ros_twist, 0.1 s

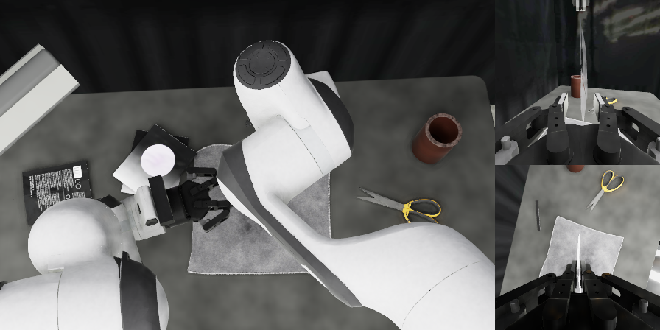R 497 -43 342, 5 -18 -98, -97 -26 0, 5. L 470 59 181, 26 -97 0, -97 -26 0, 36. Camera 152 49 1268, 32 -1 -95, -4 -100 0

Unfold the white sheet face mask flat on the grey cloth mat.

right_twist: {linear: {x: 0.000, y: 0.000, z: 0.000}, angular: {x: 0.00, y: 0.00, z: 0.00}}
right_gripper: {position: 0.000}
left_twist: {linear: {x: 0.014, y: -0.055, z: 0.003}, angular: {x: 0.00, y: 0.00, z: 0.00}}
left_gripper: {position: 0.036}
